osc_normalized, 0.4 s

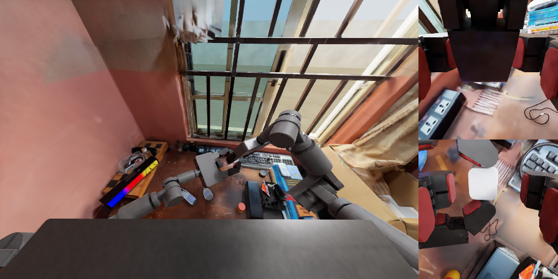R 617 -178 180, 37 16 -91, 42 -91 1, 105. L 624 -180 165, 51 -83 -24, -82 -37 -44, 24. Base. Head 0 43. Camera 134 -1 795, 73 0 -68, 0 -100 0

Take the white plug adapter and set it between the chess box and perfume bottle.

[-0.050, -0.020, 0.125, 0.002, -0.001, 0.004, -0.99, 0.000, 0.000, -0.003, 0.000, 0.000, 0.000, 0.72, 0.000, 0.000, 0.000, 0.000, 0.000]
